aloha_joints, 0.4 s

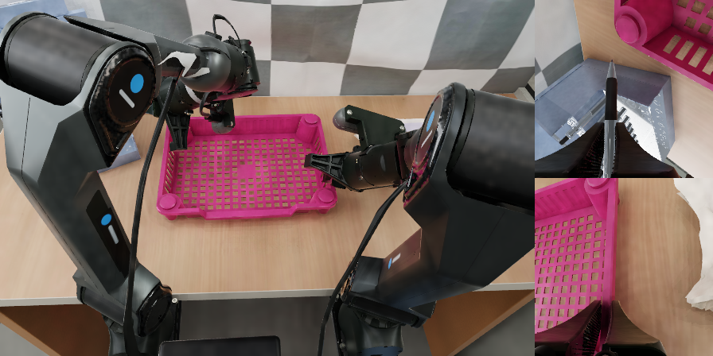R joints -21 78 -18 66 31 -73, 239 -132 43, 50 34 -80, 4 -93 -37, 7. L joints -31 95 -52 59 68 9, 323 174 127, 38 68 -62, -79 -10 -60, 9. Camera -192 1 581, 62 -3 -78, -2 -100 2
[-0.540, 1.663, -0.905, 1.026, 1.182, 0.152, 0.09, -0.360, 1.363, -0.318, 1.154, 0.534, -1.278, 0.07]

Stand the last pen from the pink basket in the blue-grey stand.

[-0.448, 1.657, -0.869, 1.237, 1.196, 0.870, 0.04, -0.363, 1.371, -0.317, 1.136, 0.541, -1.264, 0.01]
